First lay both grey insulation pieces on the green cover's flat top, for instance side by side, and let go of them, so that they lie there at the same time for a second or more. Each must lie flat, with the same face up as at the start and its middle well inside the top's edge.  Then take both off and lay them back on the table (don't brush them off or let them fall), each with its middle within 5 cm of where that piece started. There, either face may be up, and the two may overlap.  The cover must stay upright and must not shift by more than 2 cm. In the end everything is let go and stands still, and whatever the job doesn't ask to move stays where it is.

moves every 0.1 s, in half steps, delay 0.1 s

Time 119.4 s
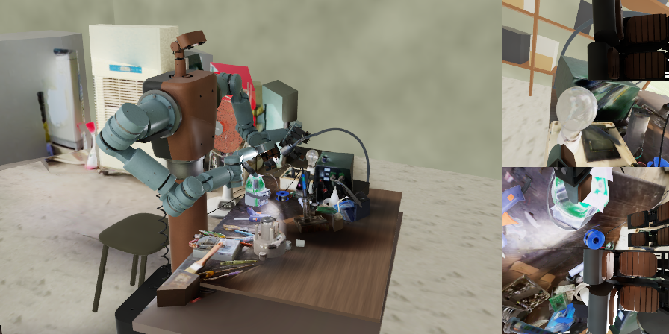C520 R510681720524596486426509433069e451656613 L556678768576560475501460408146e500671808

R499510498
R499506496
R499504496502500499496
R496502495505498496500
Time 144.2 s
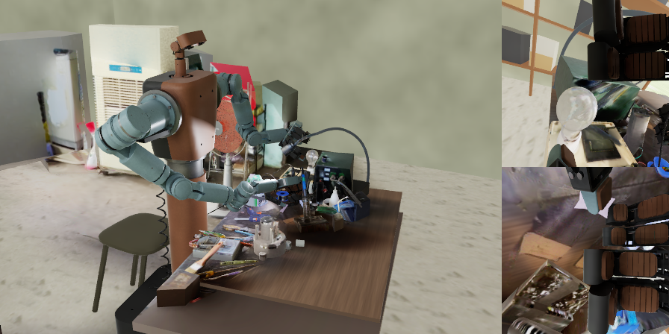C520 R535710698516595473410503456007e440662632 L556678768576560475501460408146e500671808

R500492500499500498511
R500488500499498498510
R500488500498500501507
R501494497
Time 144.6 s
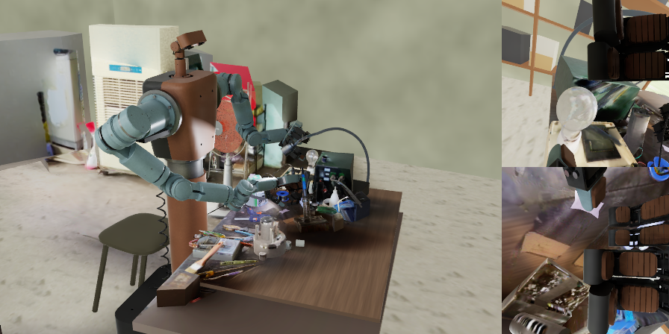C520 R535708698516595473411503455021e440662631 L556678768576560475501460408146e500671808

hold
hold
hold
R473486491504502501514
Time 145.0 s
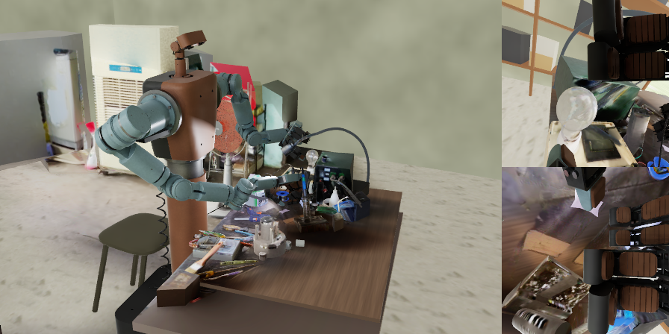C520 R535707698517595472411503455023e439663628 L556678768576560475501460408146e500671808

R448470479506504500514
R426464465504506499526
R412456462506506498522
R414448469499502498521
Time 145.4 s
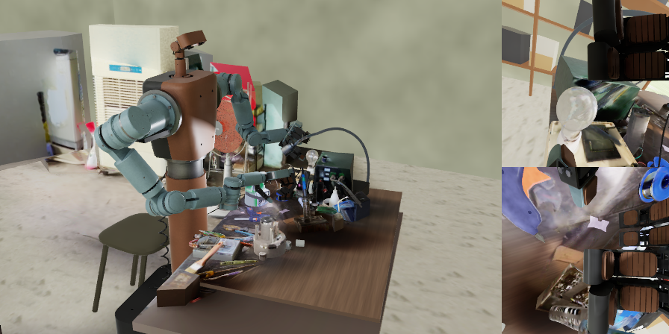C520 R522699694514597478408504460051e437666611 L556678768576560475501460408146e500671808

R421436482496498499514
R436422506489490500507
R453408528488486502500
R461420552497474503500
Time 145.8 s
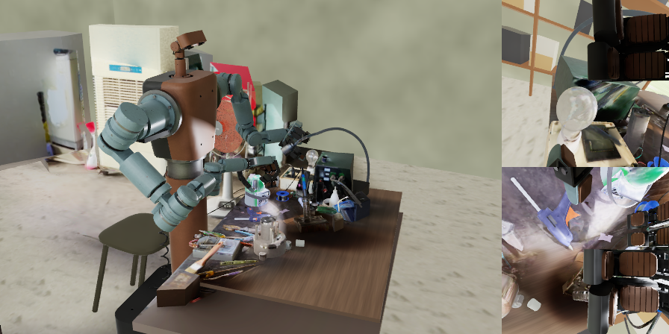C520 R507684692514595473409501458069e451654592 L556678768576560475501460408146e500671808

R469444567504464505500
R483478566510462505500
R493504564517460505500
R500520570517464507500
